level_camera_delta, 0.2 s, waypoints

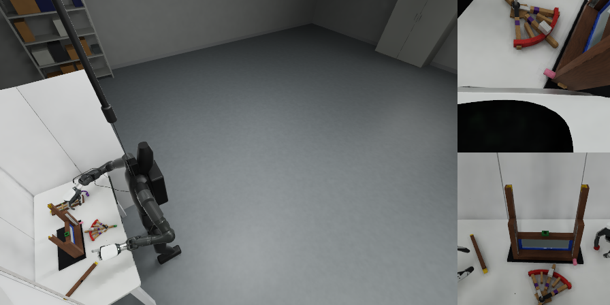R -1197 1564 925, 36 84 -41, -54 -17 -82, 36, tips -60 124 174, -55 183 167, -41 122 106, -58 127 97, -85 124 93. L -879 1522 579, -88 44 17, -45 -68 -58, 46, tips -5 119 188, -5 185 181, 5 124 115, 24 130 113, 45 130 116. Camera 1692, 0 72 70, 100 0 0

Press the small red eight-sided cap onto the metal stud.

R475512495497510493508t500500500i500500500 L500500500500500500504t500500500i500499500
